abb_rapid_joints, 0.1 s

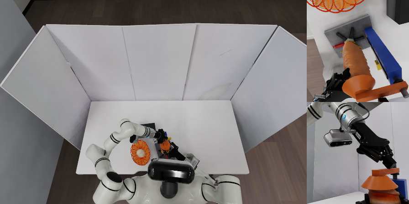R joints -11 120 -122 -52 154 68 -153, 281 -12 176, 62 78 13, 78 -62 -1, 52. L joints -40 -97 100 106 109 84 42, 314 -5 242, 10 -63 -77, 98 -6 18, 0. Camera -84 42 1311, 52 3 -85, 2 -100 -2
T_ROB_R: MoveAbsJ [-11.1,119.6,-122.1,-52.2,154.1,67.9,-153.4], vmax, fine, tool0;
T_ROB_R: g_MoveTo 52.1;
T_ROB_L: MoveAbsJ [-39.9,-97.5,99.8,106.0,108.6,83.7,41.6], vmax, fine, tool0;
T_ROB_L: g_MoveTo 0.0;

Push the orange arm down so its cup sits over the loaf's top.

T_ROB_R: MoveAbsJ [-11.1,119.6,-122.2,-52.2,154.1,67.9,-153.4], vmax, fine, tool0;
T_ROB_R: g_MoveTo 39.7;
T_ROB_L: MoveAbsJ [-38.7,-98.4,100.8,105.2,109.7,82.7,42.8], vmax, fine, tool0;
